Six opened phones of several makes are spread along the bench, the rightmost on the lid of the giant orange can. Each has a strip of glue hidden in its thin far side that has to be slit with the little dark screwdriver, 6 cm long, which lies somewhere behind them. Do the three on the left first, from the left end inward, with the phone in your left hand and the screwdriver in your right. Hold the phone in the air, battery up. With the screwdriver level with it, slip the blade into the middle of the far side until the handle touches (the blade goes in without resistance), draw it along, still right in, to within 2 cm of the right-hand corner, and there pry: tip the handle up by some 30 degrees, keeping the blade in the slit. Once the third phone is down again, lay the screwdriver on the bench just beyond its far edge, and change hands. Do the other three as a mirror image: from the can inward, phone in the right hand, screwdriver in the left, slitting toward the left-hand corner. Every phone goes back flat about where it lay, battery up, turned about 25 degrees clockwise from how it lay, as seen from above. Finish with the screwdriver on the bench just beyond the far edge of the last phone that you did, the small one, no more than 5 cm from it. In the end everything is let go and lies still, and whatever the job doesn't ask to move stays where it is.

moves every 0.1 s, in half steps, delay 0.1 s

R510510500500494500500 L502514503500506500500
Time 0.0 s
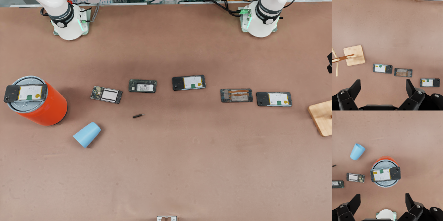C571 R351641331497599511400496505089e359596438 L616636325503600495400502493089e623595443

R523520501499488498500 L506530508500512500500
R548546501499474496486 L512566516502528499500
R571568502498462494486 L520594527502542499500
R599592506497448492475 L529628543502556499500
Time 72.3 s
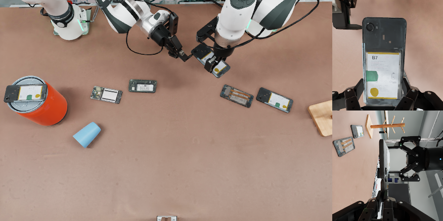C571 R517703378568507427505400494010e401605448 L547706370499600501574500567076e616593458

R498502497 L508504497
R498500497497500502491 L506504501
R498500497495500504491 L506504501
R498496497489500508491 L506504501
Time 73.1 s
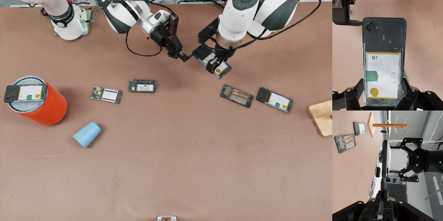C571 R517703378568507427511401501010e401605448 L548706369499600501572500569076e616593458

R500486503470502520491 L503504500
R500488503468504521491
R497488502468504521491
R497490502469506523491
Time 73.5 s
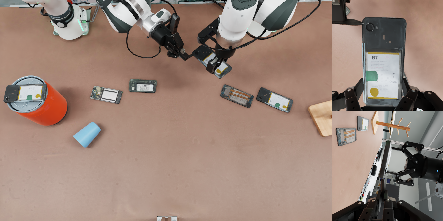C571 R518701378569503427520403514010e401605448 L548707370500600501573500569076e616593458

R497492502469506523491
R497492502471506521491
R497492502473508520491
R494494502477508517491
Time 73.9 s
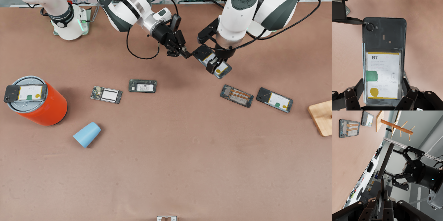C571 R518699379569501428530408527010e401605449 L548707369500600500573500569076e616593458

R494496499481508514491
R492498496487508510491
R490500493490508507491
R490502493492508503491
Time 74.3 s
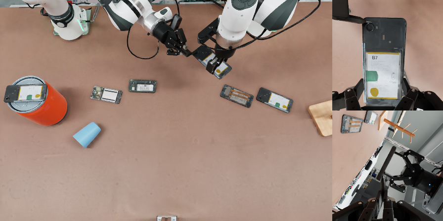C571 R519698380569499427535412533010e402605450 L548707369500600500573500569076e616593458

R490502493494508502491
R491502494494508502491
R492504496495506504491
R496506498
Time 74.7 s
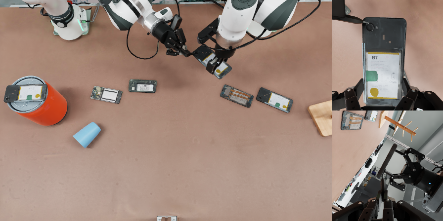C571 R518697379567498426536414535010e402605450 L548707369500600500573500569076e616593458

R499506498
R500504497
R502504499
R502504499
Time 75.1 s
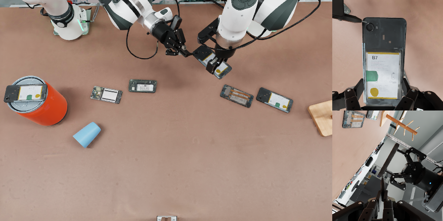C571 R517697379566498425537414535010e402605450 L548707369500600500573500569076e616593458

hold
hold
hold
hold
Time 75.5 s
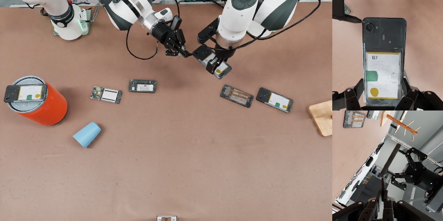C571 R517698379566498425538414535010e402605450 L548707369500600500573500569076e616593458

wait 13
R498500497
R494498495
R486494488503500498491
R479490481505500496491
R468492467515502486491
R459496458525502479491
R452508446538504467491 L498502501
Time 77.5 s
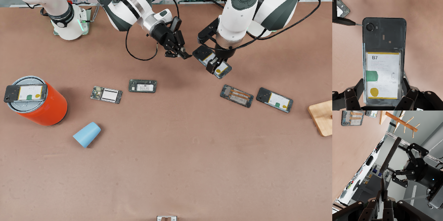C571 R516698376565498424535412532010e402605449 L548707369500600500573500569076e616593458

R449518438547506460491 L497506502500498500490
R443522430549508459491 L488530504500490500490
R440524422547510460491 L479554508499484498490
R430518412536512468491 L460598513499470498490
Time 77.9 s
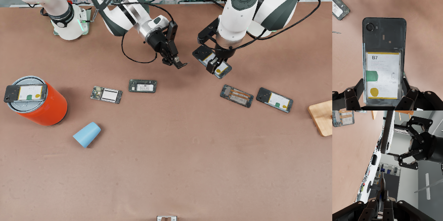C571 R509701366560502420517402509010e401605447 L549707370500600500572500570076e616593457

R423512403527514475491 L444636514498462497490
R423506403516514485491 L430666517499454498490
R425502409511512492491 L423684517499450498490
R443500430508508497491 L426684515500452500490
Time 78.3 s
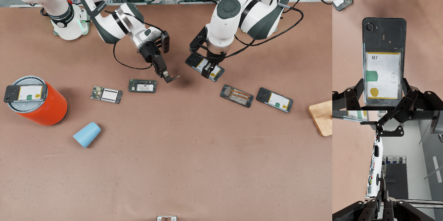C571 R497703351551505414504400496010e399605443 L543723373503600498557500582076e611595450

R460498450504504499491 L430676512500456500490
R481498474 L440652507501468502490
R493498490 L447630499501476502490
R499500498504494499491 L461600491500484503490
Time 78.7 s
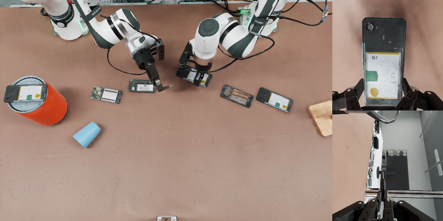C571 R491703343546506411503400495010e398605441 L535750377504600499539499592076e599603433

R500500500504494499491 L472580489498490501490
R500500500504494499491 L479558488497494502490
R500500500503494498491 L483542490497494502490
L485530494498496504490
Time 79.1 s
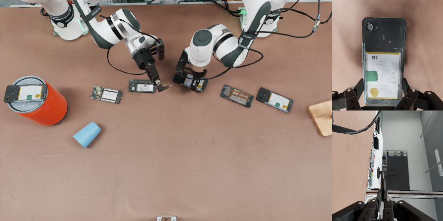C571 R491703343547506412503400494010e398605441 L533759377505600499537499593076e594608427

R496496498 L486522495
R497496500 L486518495
R500494503 L486516495
R501494504 L486516495
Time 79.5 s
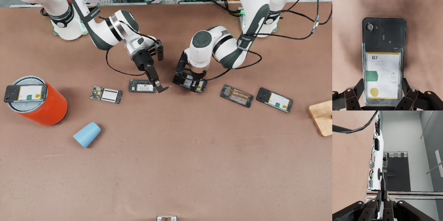C571 R490704342548507413503400494010e398605440 L533760376505600499537499593076e593609426

R501494504 L486516495
R501494504 L488516497
R499496506 L490516497
R498498504 L493512498500496500514
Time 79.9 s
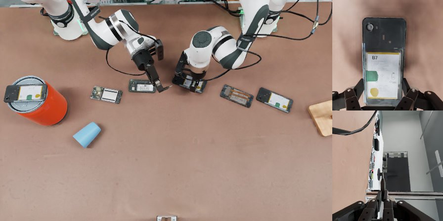C571 R491703342549507413502400494010e397605440 L532761376504600499536500593076e592609426

R497500502 L496506498500498500513
R497500502 L497502500500498500513
R497502502 L500500500500500500509
R497502502
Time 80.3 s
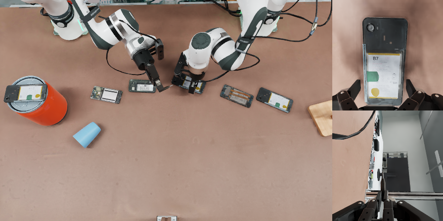C571 R491703342549507413502400494010e397605441 L531762376503600499535500594089e592610425

R496502501 L504500502
R496502501 L504500502
R496502501 L504500502
R496500501
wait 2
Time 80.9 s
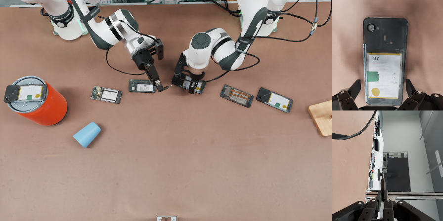C571 R491703343549507413502400493010e397605441 L531762375503600499535500594089e592610425

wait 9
L500490500
L500482500
L503462500500496500500
L504444499500492500500
L517424500499476498500
L531412502499462498500
L550412508498440501500
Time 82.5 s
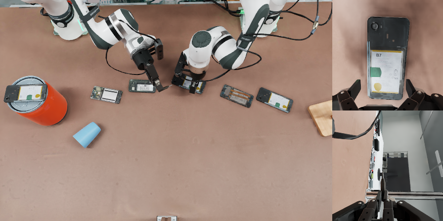C571 R491703343549507413502400493010e397605441 L532758374504600498531501595089e593608427

L566418511497426502500
R501502502500504503491 L580426513497414502500
R504504502501506502491 L585430514497408502500
R509514508506520505491 L584434515497406502500
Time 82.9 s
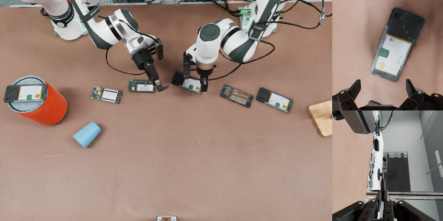C571 R491703343549507413503400493010e397605441 L540749372505600496497504600089e599602434

R515522514510534507491 L582434517496406505500
R532534523520550513491 L579434516496406505500
R551544532526560515491 L581434515498406507500
R565560534536564515491 L581436515498406507500
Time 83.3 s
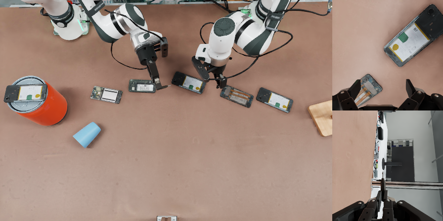C571 R489704346530515406505401486010e399605442 L552741372507600495452508587089e606598441

R574576532544566515491 L580438513498404507500
R576590528554562512491 L580444513496404508500
R578596524559558509491 L580446513497404510500
R575600521567550503491 L581452515497406510500
